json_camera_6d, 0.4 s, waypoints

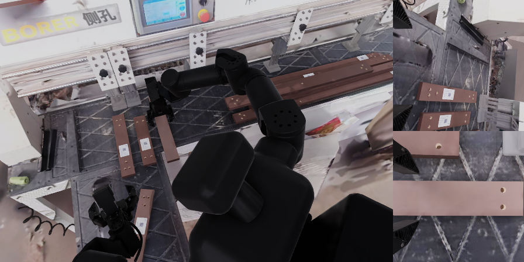R -160 -43 1231, -3 44 90, 95 -27 16, 73. L -291 214 883, -43 -27 86, 85 -44 29, 107. Camera 1032, 0 -55 -84
{"right": {"position": [-0.160, -0.043, 1.231], "rotation": [-0.311, -0.860, 0.405, 0.950, -0.266, 0.164], "gripper": 0.073}, "left": {"position": [-0.291, 0.214, 0.883], "rotation": [-0.304, -0.857, -0.416, 0.851, -0.440, 0.286], "gripper": 0.107}}

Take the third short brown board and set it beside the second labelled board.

{"right": {"position": [-0.145, -0.081, 1.165], "rotation": [-0.310, -0.862, 0.401, 0.950, -0.260, 0.174], "gripper": 0.103}, "left": {"position": [-0.291, 0.214, 0.883], "rotation": [-0.304, -0.858, -0.415, 0.851, -0.440, 0.287], "gripper": 0.108}}
